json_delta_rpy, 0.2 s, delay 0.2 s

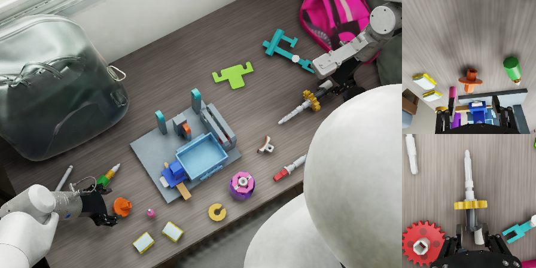R 329 -339 75, -1 40 -92, 100 5 1, 31. L 344 266 76, -7 -46 -88, 99 -12 -1, 59. Camera 52 198 1220, 27 -16 -95, -51 -86 0

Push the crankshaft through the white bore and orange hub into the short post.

{"right": {"grip": 0.45}, "left": {"position": {"x": 0.0, "y": -1.3, "z": -4.9}, "rotation": {"roll": 0.7, "pitch": -0.2, "yaw": -3.7}, "grip": 0.85}}
